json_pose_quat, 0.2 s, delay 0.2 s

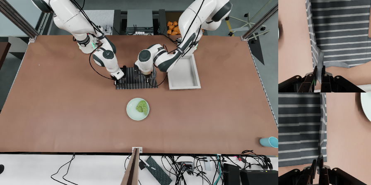R 435 -171 85, 12 0 -99, 99 3 12, 12. L 421 96 158, -10 11 -99, -99 0 10, 12. Camera 859 32 1055, -33 -1 -95, -1 100 -1
{"right": {"position": [0.435, -0.171, 0.085], "rotation": [0.042, 0.694, 0.718, 0.042], "gripper": 0.012}, "left": {"position": [0.421, 0.096, 0.158], "rotation": [0.004, -0.702, 0.709, 0.075], "gripper": 0.012}}

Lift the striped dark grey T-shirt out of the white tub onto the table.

{"right": {"position": [0.399, -0.183, 0.094], "rotation": [0.124, 0.690, 0.702, 0.126], "gripper": 0.005}, "left": {"position": [0.352, 0.098, 0.131], "rotation": [-0.039, -0.705, 0.699, 0.113], "gripper": 0.000}}
